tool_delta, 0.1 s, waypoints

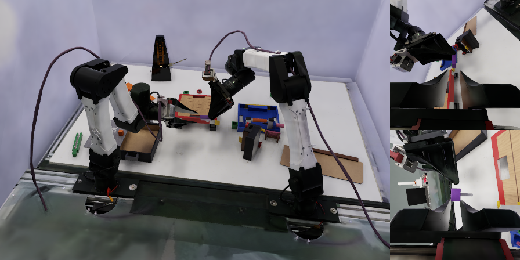R 59 729 975, -79 50 -35, 21 76 62, 25. L -4 737 971, 100 3 -8, -8 66 -75, 29. Camera 863, 0 63 77, 100 0 0

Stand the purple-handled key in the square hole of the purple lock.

R500500500500499500483 L502499519498501498501
